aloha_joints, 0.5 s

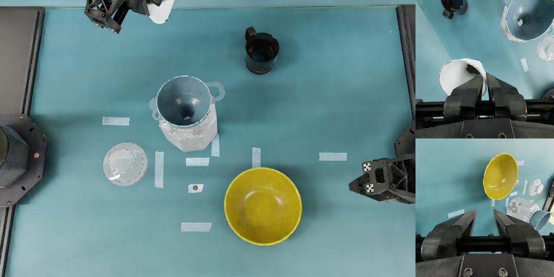R joints 31 -41 54 -21 50 -50, -75 -240 172, -1 54 -84, -2 84 54, 29. L joints 32 1 -4 -6 81 58, 205 117 258, 3 -22 -97, -90 41 -12, 2. Camera -168 -15 779, 28 5 -96, 2 -100 -4
[0.552, 0.022, -0.065, -0.102, 1.409, 1.021, 0.02, 0.544, -0.717, 0.946, -0.361, 0.871, -0.867, 0.47]

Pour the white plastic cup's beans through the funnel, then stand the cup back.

[0.418, 0.043, -0.204, -0.104, 1.558, 0.678, 0.02, 0.544, -0.717, 0.946, -0.361, 0.871, -0.867, 0.49]
